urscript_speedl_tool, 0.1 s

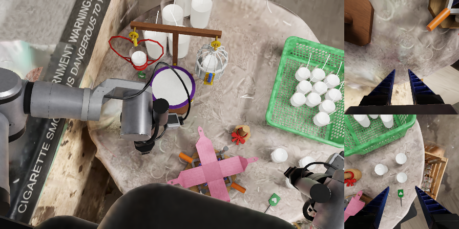R 373 808 59, 23 94 25, 73 0 -68, 74. L -92 844 197, -1 100 0, 26 0 -97, 39. Camera 914, 0 95 32, 100 0 0

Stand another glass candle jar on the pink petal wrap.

speedl(in_tool([0.007, -0.006, 0.089, 0.00, 0.00, 0.00]), a=5) # right
rq_move(69) # right
speedl(in_tool([0.000, 0.000, 0.000, 0.00, 0.00, 0.00]), a=5) # left
rq_move(157) # left
